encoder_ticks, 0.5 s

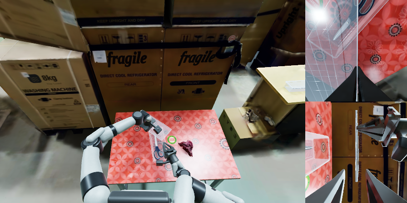R joints 14 74 -31 -142 -55 21 19, 398 -114 194, 88 47 0, 0 0 100, 34. L joints -69 20 -66 -81 -16 11 -82, 506 1 207, 0 0 -100, -77 63 0, 1. Camera -103 -41 1169, 68 1 -74, 1 -100 0
2204,2887,1692,428,1422,2282,2267,34,1265,2273,1301,1130,1863,2175,1116,1

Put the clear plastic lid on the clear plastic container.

2181,2818,1687,452,1397,2273,2216,27,1265,2273,1301,1130,1863,2175,1116,0
